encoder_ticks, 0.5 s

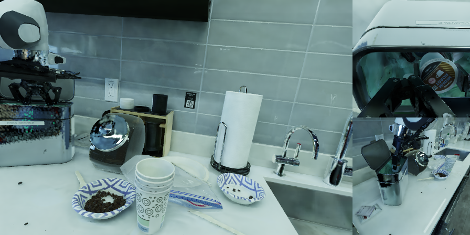R joints 28 17 10 -108 3 138 -19, 528 437 184, 14 23 -96, -82 57 2, 50. Camera 267 -289 341, 84 50 -20, 53 -84 11
2372,2237,2167,825,2078,3622,1827,50

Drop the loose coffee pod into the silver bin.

2393,2278,2151,890,2038,3567,1868,40
